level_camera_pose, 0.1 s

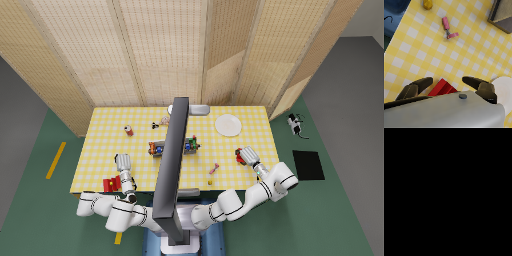R 299 1173 517, -33 93 17, -45 -32 84, 48, tips -7 66 135, -6 134 142, -14 89 85, -32 88 81, -51 93 79. L -433 1247 518, -28 91 31, -6 -34 94, 42, tips 13 64 135, 15 127 142, 20 86 84, 37 87 77, 56 94 73. Camera 1365, 1 85 53, 100 -1 0
R575793379467593517455468584048t500500500i500500500m500500500r500500500l500500500 L392812379472591531494466594042t500500500i500500500m500500500r500500500l500500500

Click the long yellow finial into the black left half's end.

R575793379467593517455468584052t500501500i500499500 L389815381466591524494473596042i500499500
